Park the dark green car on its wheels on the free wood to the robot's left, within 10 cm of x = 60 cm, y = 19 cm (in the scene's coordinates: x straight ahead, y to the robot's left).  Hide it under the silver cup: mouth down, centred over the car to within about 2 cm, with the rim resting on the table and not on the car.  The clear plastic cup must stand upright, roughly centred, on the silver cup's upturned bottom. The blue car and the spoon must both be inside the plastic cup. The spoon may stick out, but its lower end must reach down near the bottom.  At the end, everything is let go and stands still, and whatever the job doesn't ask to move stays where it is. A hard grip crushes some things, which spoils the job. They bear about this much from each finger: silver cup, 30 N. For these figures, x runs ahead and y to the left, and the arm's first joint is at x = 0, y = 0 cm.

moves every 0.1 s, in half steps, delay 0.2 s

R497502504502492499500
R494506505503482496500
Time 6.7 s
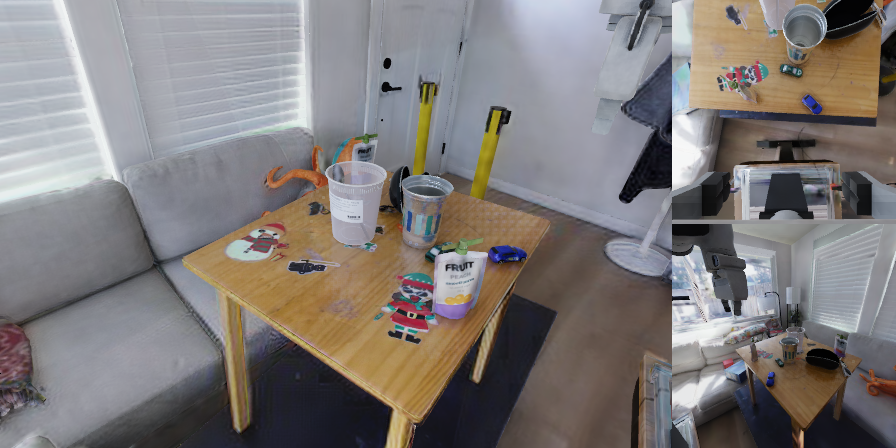C531 R586530367500600500559500581079e681444301

R484514514508458494500
R475522523511438490500
R464536532515416484500
R456546538515402480500
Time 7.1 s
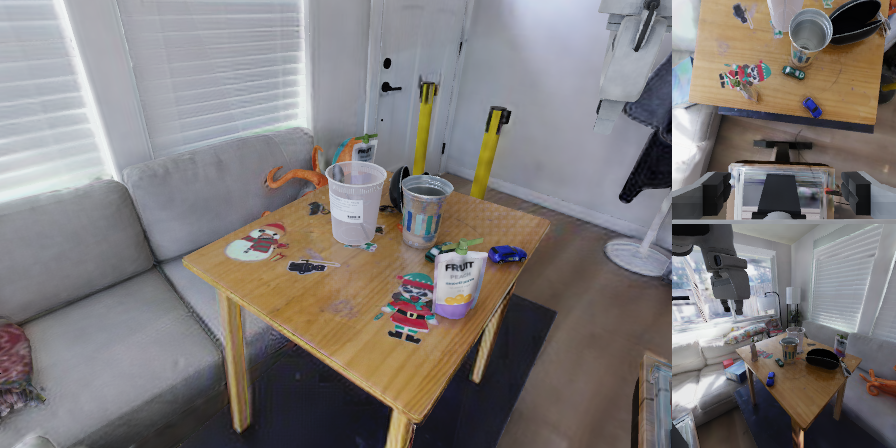C531 R586530368500600502549498587078e680444302

R453554545516392477500
R449556546516390477500
R450558548516388477500
R450558548516388477500
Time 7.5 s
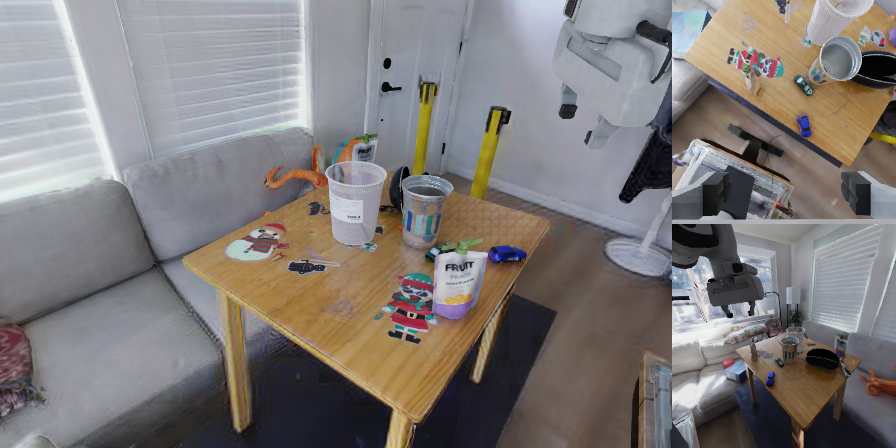C531 R581535372504599514502486599078e675441307

R449560546516388477500
R451562545516388477500
R451566545516388477500
R451568545516388477500
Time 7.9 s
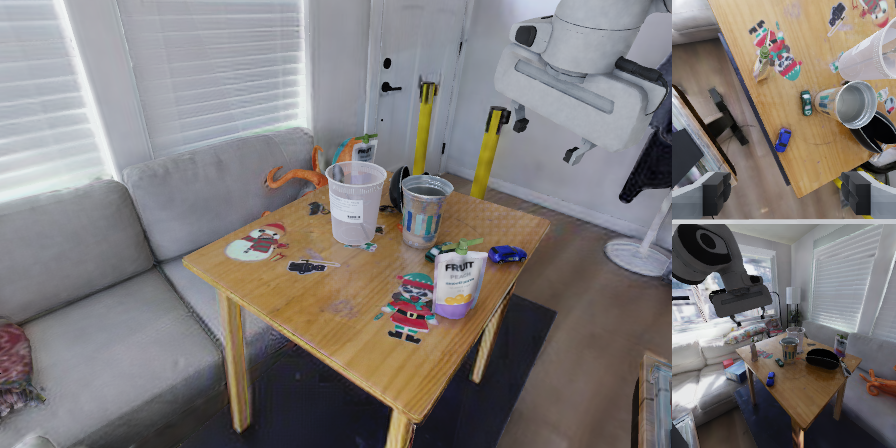C531 R574542378502597525446480582078e665438315

R451574545517388479500
R451580545518388478500
R451590545518390478500
R452598547518390476500
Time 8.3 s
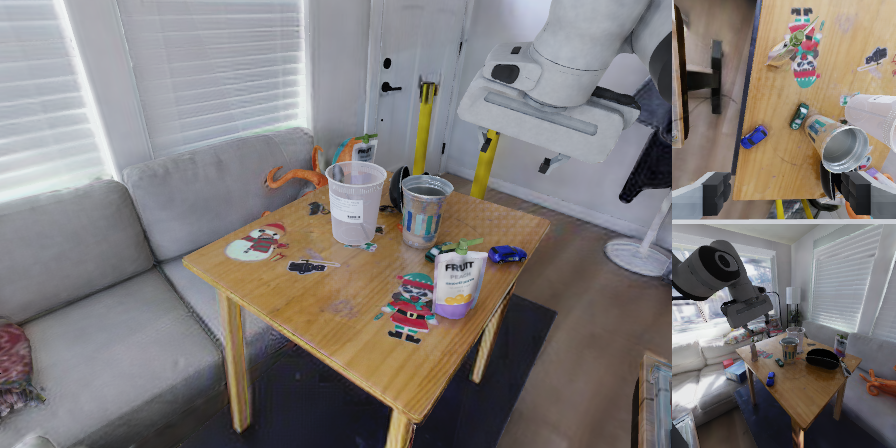C531 R568550384493594534409481536078e655438322

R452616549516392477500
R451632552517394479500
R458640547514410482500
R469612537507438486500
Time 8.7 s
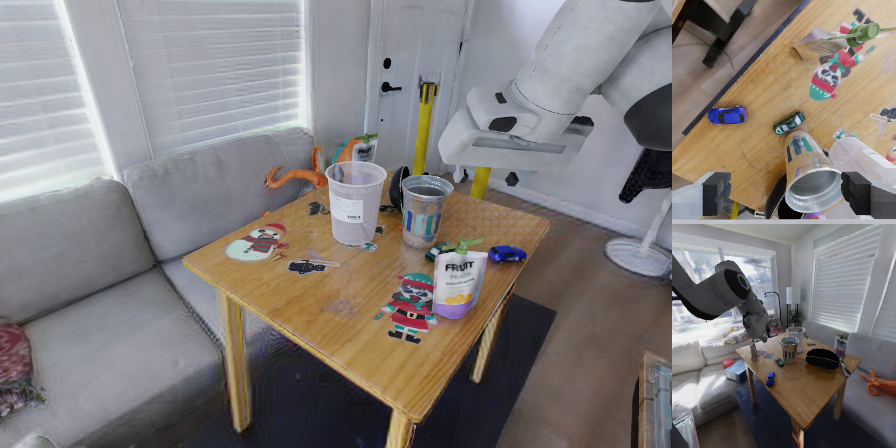C531 R561562388482591537403489479078e641440332

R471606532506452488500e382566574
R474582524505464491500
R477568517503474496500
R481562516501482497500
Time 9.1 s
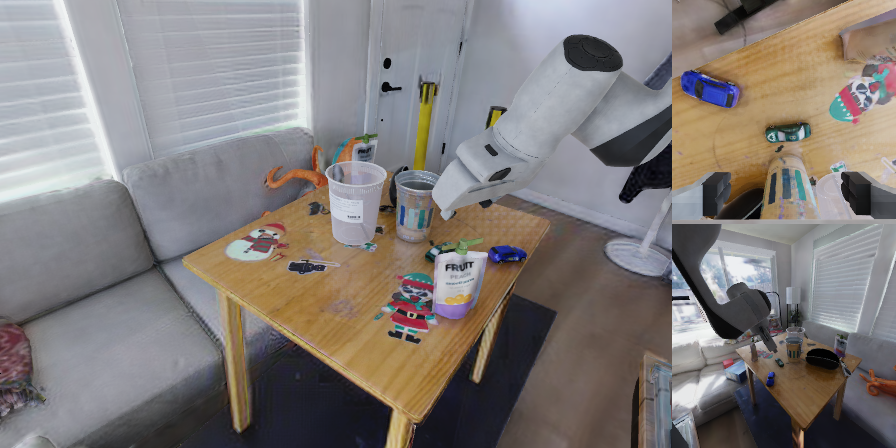C531 R558577393476591535415498447078e625447343

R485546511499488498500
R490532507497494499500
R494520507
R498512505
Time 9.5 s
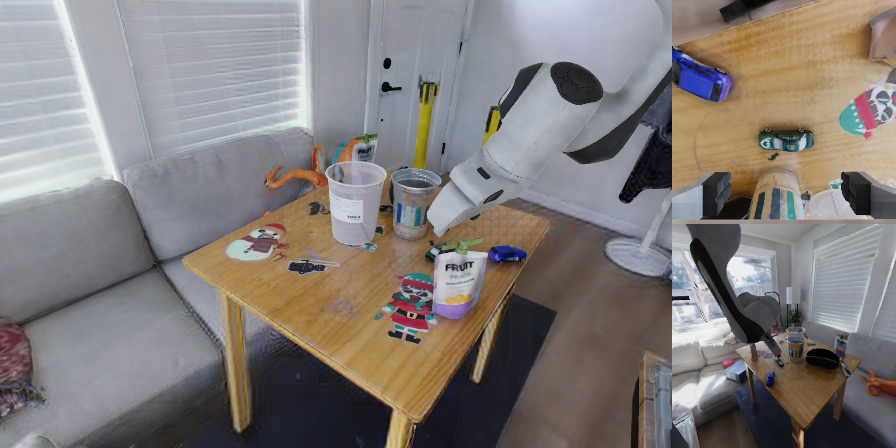C531 R556584394475590534420501440078e618452348

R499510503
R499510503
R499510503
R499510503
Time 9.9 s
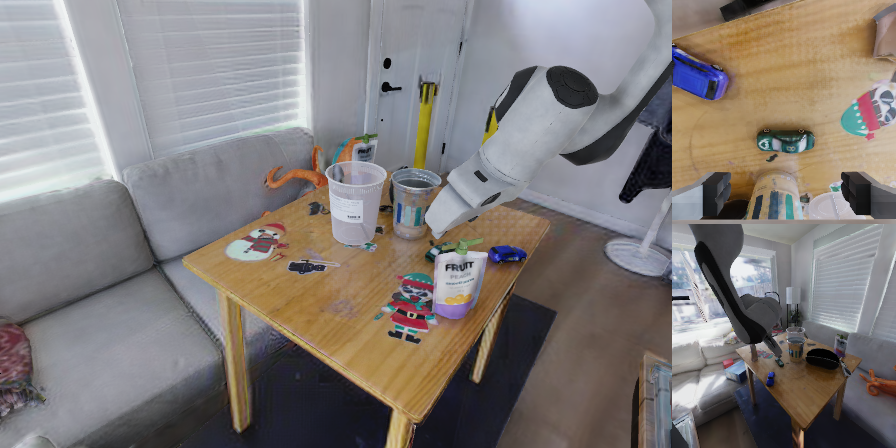C531 R555585394474590534421501439078e617453349

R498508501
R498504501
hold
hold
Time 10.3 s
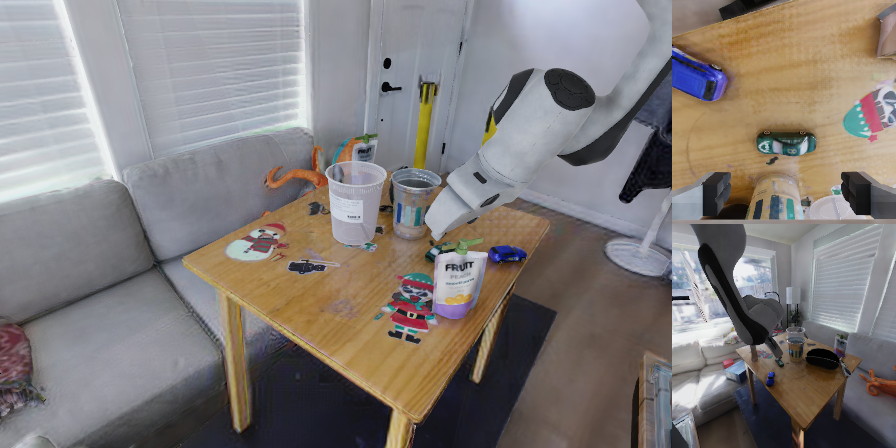C531 R555587395474591533421500439078e616454350

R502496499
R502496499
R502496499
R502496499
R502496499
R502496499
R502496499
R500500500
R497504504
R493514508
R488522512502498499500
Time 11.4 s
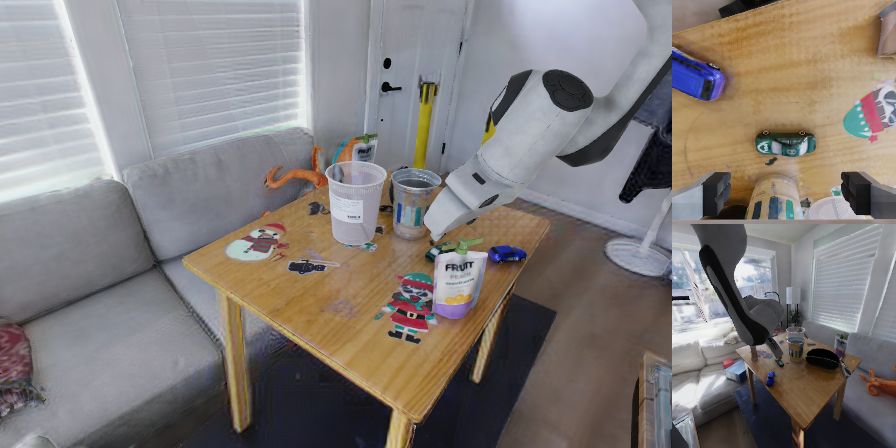C531 R555587395474591533421500439078e616454351

R484536518
R482548522
R483558521502498499500
R486560518
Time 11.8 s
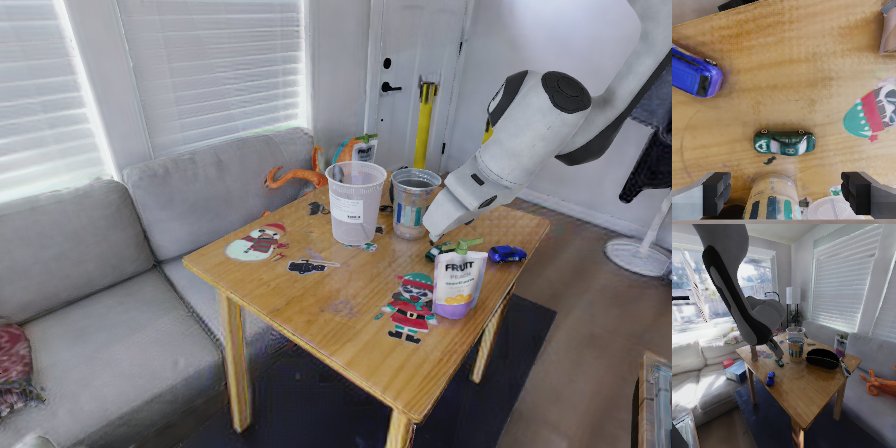C531 R554588396473591533422499438078e615455352

R489558514
R490554511
R492546511
R493542508
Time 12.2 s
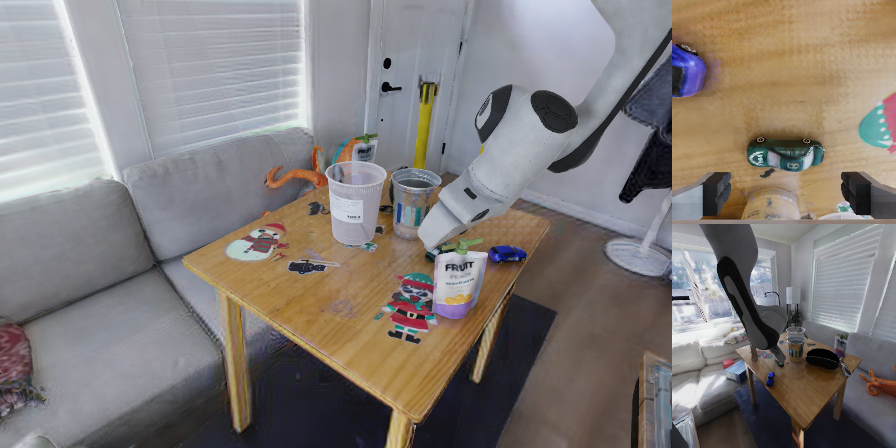C531 R553595397473591532422500437078e613459357

R493534508
R494528507
R494520507
R494514507
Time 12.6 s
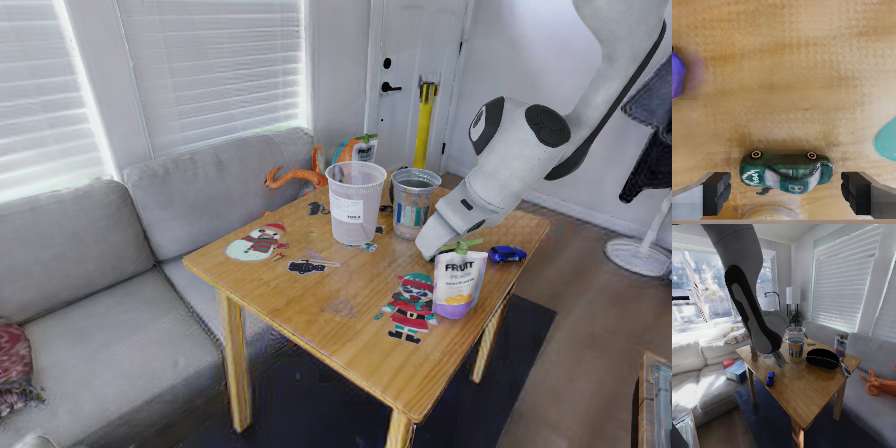C531 R553599397473591532422500437078e612462361

R494512505
R495512504
R495512504
R497512504
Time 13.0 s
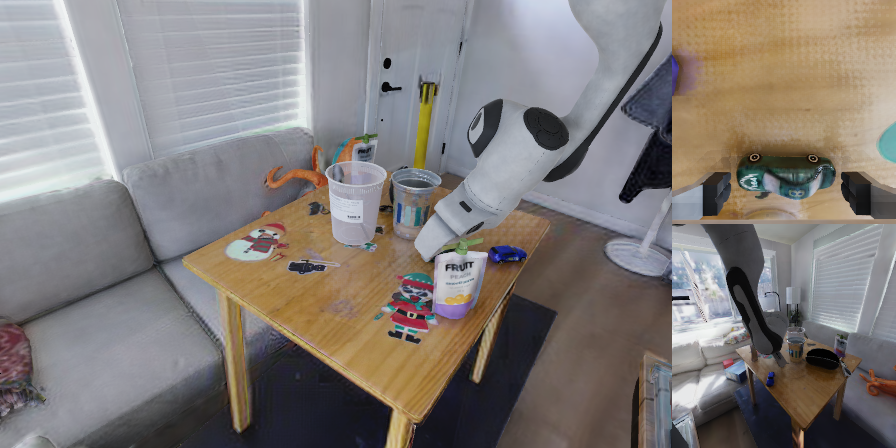C531 R553600398473591532422499437078e611463361

R497508504
R499506503
hold
hold
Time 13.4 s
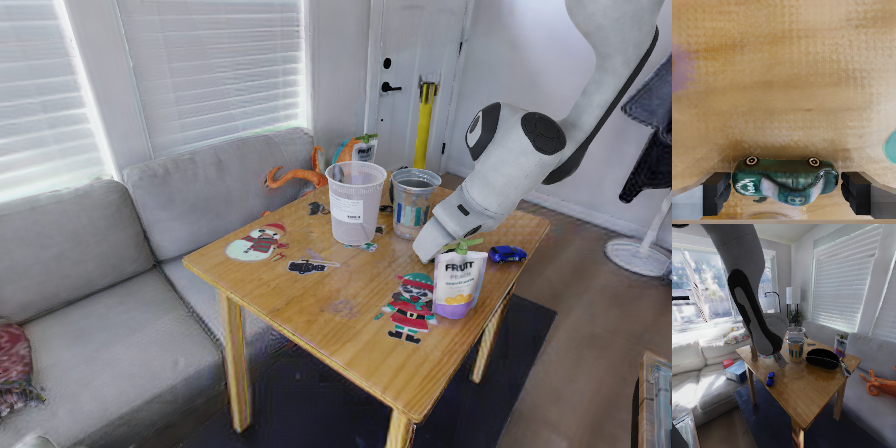C531 R552601398473591533422500437078e611464362

hold
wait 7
R500496500500500500495
R500496500500500500495
R500496500500500500494
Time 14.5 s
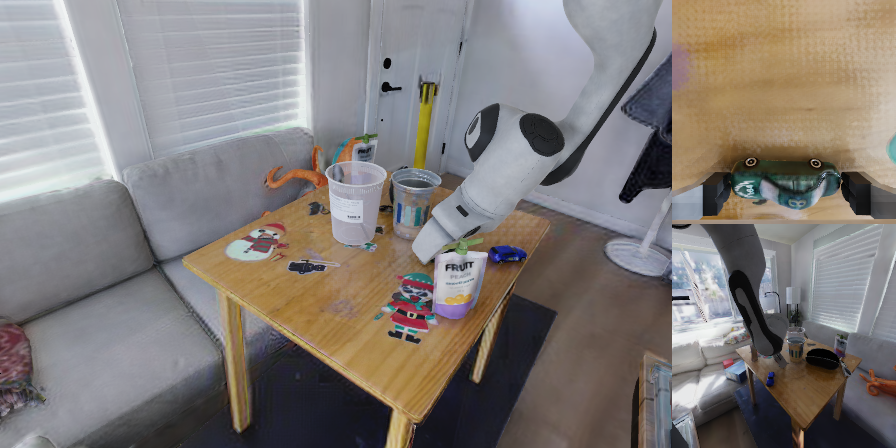C531 R552602398474591533422500437077e611464362

R502498499500500500494
R502498499500500500495
R502498499500500500495
R502498499500500500507
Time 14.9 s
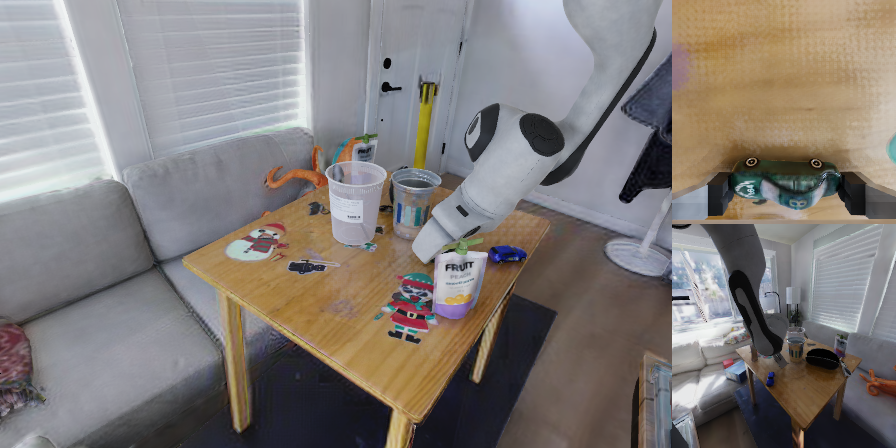C531 R552602398473591533422500437072e611464362

hold
hold
hold
hold
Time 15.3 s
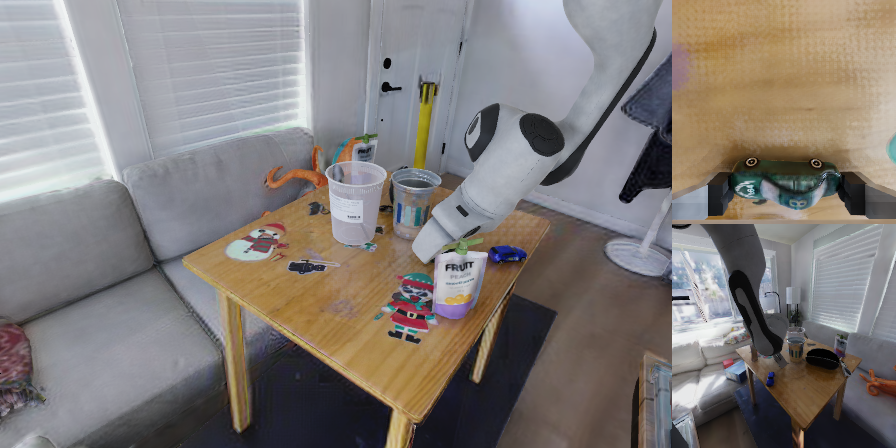C531 R552602398473591533422500437072e611464362

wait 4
R502490499
R502482499
R497458495501502502500
R497434488501506502500
R482404471505516506500
R465382455511524510500
R438374425518538516500
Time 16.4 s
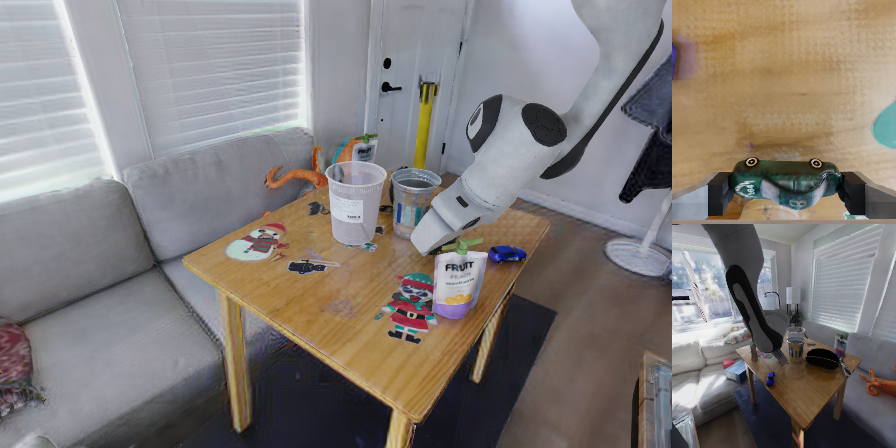C531 R551596399472590534421499439072e612461359

R422376406522552518500
R411396387518564516500
R405416375513572514500
R399440371500576504500
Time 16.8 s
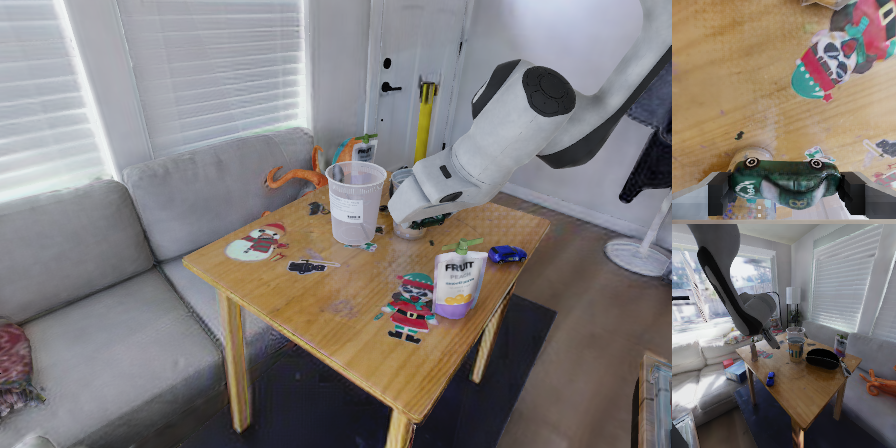C531 R539579390472584547410494456072e616452345

R393460372489578501500
R389488382479572492500
R381512395470566488500
R393566420468550484500
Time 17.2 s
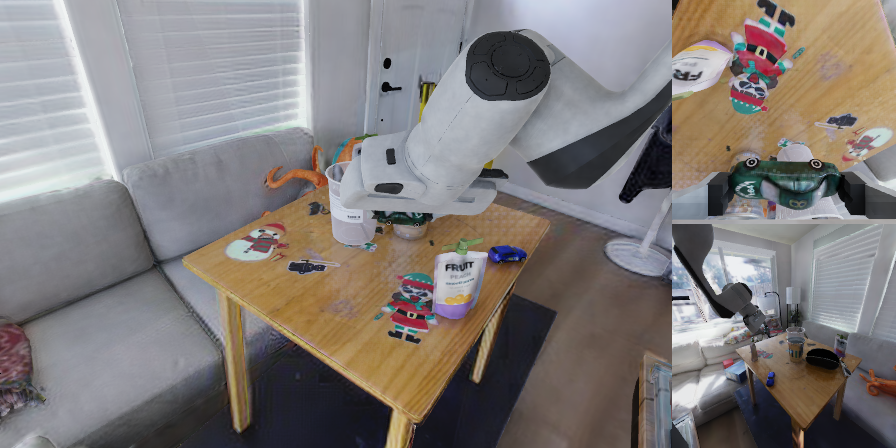C531 R524566370488582556401490495072e616448333

R407616440470538483500
R435662466475524485500
R456688481483516488500
R473678489489510492500
